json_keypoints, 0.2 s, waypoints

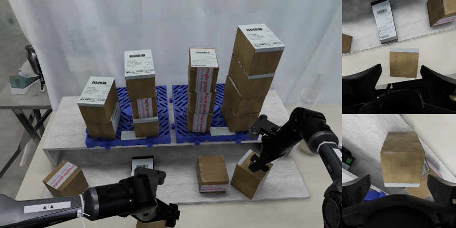R 313 -294 186, 20 17 -97, -71 71 -2, 99. L 152 52 162, 24 -2 -97, -21 -98 -3, 98. Camera -131 0 828, 71 -1 -71, -2 -100 0
{"right": {"points": [289.7, -314.3, 301.5, 355.2, -335.7, 186.6, 271.3, -251.4, 184.7]}, "left": {"points": [123.8, 54.6, 279.1, 139.5, -5.9, 160.8, 164.6, 109.8, 164.2]}}

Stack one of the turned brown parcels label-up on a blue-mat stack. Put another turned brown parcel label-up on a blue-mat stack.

{"right": {"points": [287.9, -312.9, 295.3, 351.2, -332.9, 178.8, 265.7, -249.5, 179.3]}, "left": {"points": [122.7, 51.7, 279.7, 138.6, -12.6, 163.1, 165.0, 104.2, 163.8]}}
